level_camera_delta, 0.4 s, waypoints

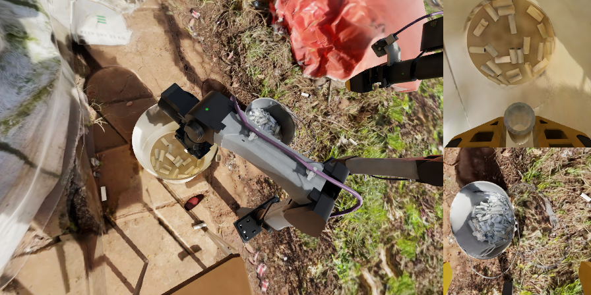R 544 367 368, -20 89 40, 89 -1 46, 93. L 30 527 157, -6 100 5, 70 8 -71, 15. Camera 930, 23 93 28, 97 -24 0

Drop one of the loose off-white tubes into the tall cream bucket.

R500500500 L478518521517495489485
